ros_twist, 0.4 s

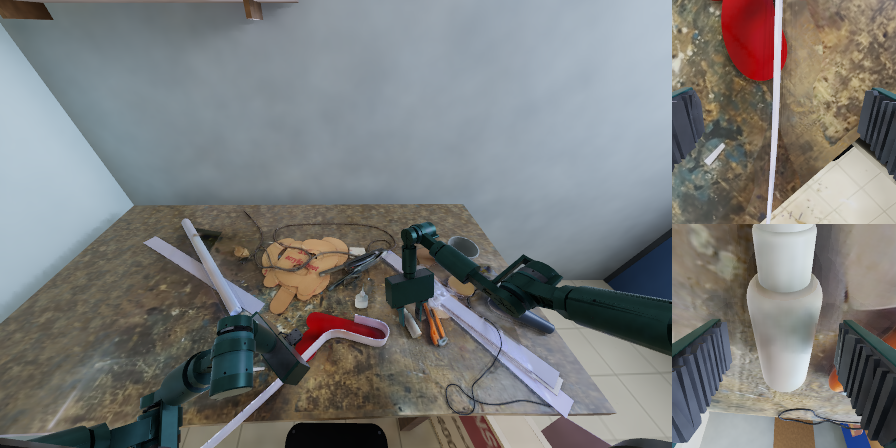R 418 -246 36, -41 -11 -91, 28 -96 -1, 54. L 267 115 134, 18 -15 -97, -68 -74 -1, 80. Base. Camera 55 1 775, 75 1 -66, 1 -100 0

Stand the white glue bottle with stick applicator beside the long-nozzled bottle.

right_twist: {linear: {x: -0.008, y: -0.001, z: -0.016}, angular: {x: 0.00, y: 0.00, z: 0.00}}
right_gripper: {position: 0.053}
left_twist: {linear: {x: 0.000, y: 0.000, z: 0.000}, angular: {x: 0.00, y: 0.00, z: 0.00}}
left_gripper: {position: 0.080}
cmd_vel: {linear: {x: 0.000, y: 0.000}, angular: {z: 0.000}}
